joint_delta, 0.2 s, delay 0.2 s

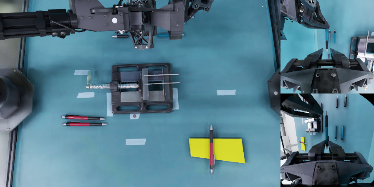R joints -48 19 5 35 77 -55, 221 -113 124, -47 33 -82, 87 0 -50, 8. L joints 15 16 3 30 44 2, 200 -15 149, 46 -35 -82, -87 0 -49, 26. Camera -156 1 782, 22 3 -98, -1 -100 -4

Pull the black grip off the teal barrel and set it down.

R500500500500500500492 L508542486517477476501
